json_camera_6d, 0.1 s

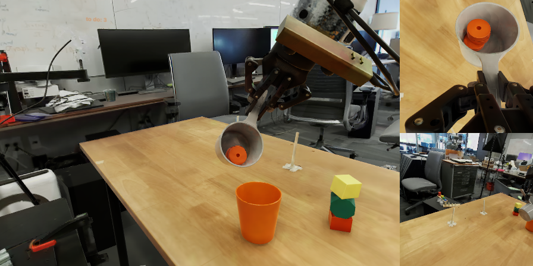R 108 -43 494, -41 72 56, -89 -44 -9, 20. Camera 313, -5 -95 -30
{"arm": {"position": [0.108, -0.043, 0.494], "rotation": [-0.186, 0.539, -0.822, -0.893, -0.442, -0.088], "gripper": 0.020}}

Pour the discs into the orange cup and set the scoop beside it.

{"arm": {"position": [0.107, -0.045, 0.494], "rotation": [-0.185, 0.540, -0.821, -0.893, -0.442, -0.089], "gripper": 0.000}}
